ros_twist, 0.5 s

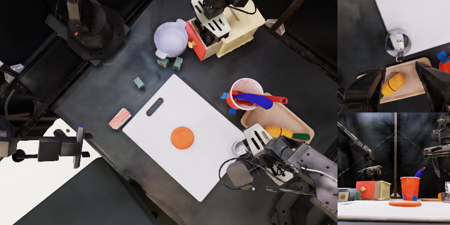R 23 -186 108, 0 0 -100, 30 95 0, 45. L 211 139 71, -4 -21 -98, 33 92 -21, 20. Camera -106 10 705, 8 10 -99, 66 -75 -2

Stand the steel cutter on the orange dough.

right_twist: {linear: {x: 0.000, y: 0.000, z: 0.000}, angular: {x: 0.00, y: 0.00, z: 0.00}}
right_gripper: {position: 0.044}
left_twist: {linear: {x: -0.001, y: 0.002, z: -0.002}, angular: {x: 0.00, y: 0.00, z: 0.00}}
left_gripper: {position: 0.031}
